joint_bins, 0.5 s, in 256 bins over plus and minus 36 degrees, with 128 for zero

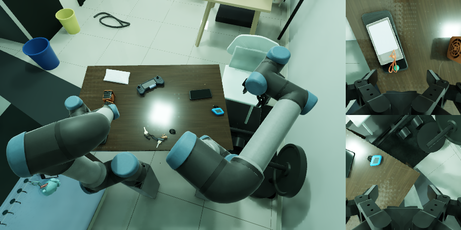R joints -203 -116 115 -90 -91 17, 320 -351 399, 0 -2 -100, -83 -55 1, 85. L joints -140 -89 141 -142 -90 -49, 263 523 130, 0 0 -100, 96 -28 0, 85. Camera -196 17 1172, 47 2 -88, 3 -100 -1

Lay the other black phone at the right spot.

128 128 128 128 128 128 255 64 164 89 124 140 195 255
